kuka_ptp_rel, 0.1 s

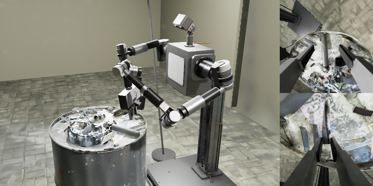R joints -7 108 7 -65 71 91 69, 428 101 58, 17 4 -98, 21 -98 0, 15. L joints 18 79 -51 -75 114 -131 -2, 477 268 153, -16 -6 -99, 73 66 -16, 51. Camera 953 1677 824, -32 -88 -34, -94 34 0

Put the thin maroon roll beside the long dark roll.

R: PTP_REL {A1 -0.33, A2 -0.02, A3 -0.21, A4 -0.04, A5 -0.24, A6 -0.20, A7 0.06}
R: GRIP(0.0)
L: GRIP(49.9)
